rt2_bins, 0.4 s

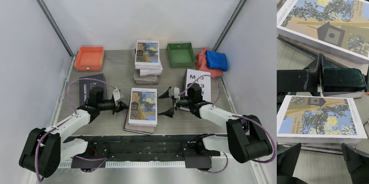R 225 -94 118, 8 97 -21, 100 -7 5, 93. L 223 101 104, 22 -90 -38, -96 -27 7, 0. Camera -112 24 853, 50 1 -87, -1 -100 -2

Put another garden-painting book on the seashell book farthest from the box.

0 128 128 128 128 128 128 0 128 128 128 128 128 129 255
